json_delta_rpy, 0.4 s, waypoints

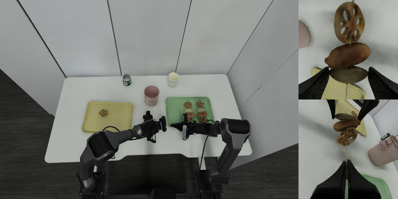R 293 -135 67, 31 87 -39, 80 -2 60, 1. L 289 17 76, 40 8 -91, -91 -2 -40, 68. Camera -96 30 1034, 50 -2 -86, -2 -100 2

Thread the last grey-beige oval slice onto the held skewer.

{"right": {"position": {"x": -0.1, "y": -0.4, "z": -0.8}, "rotation": {"roll": 0.1, "pitch": 0.4, "yaw": -0.2}, "grip": 0.00}, "left": {"rotation": {"roll": -0.6, "pitch": 0.4, "yaw": 0.2}, "grip": 0.84}}
